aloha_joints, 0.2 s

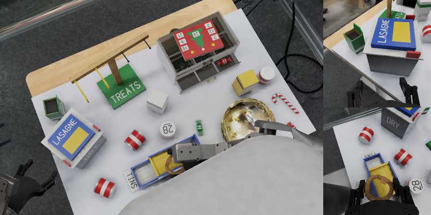R joints -25 49 -37 -122 3 23 20, 182 -34 162, 25 68 -69, 94 -34 1, 55. L joints 17 37 0 -68 -16 -17 -53, 340 306 87, 56 -66 -50, -77 -64 -1, 72. Camera 123 31 1012, 24 -12 -96, -44 -90 0
[0.298, 0.653, -0.003, -1.193, -0.276, -0.305, -0.932, 1.00, -0.431, 0.848, -0.644, -2.127, 0.058, 0.407, 0.341, 0.76]

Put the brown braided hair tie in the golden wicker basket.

[0.298, 0.653, -0.003, -1.193, -0.276, -0.305, -0.932, 1.00, -0.508, 0.928, -0.561, -2.138, 0.130, 0.334, 0.313, 0.20]
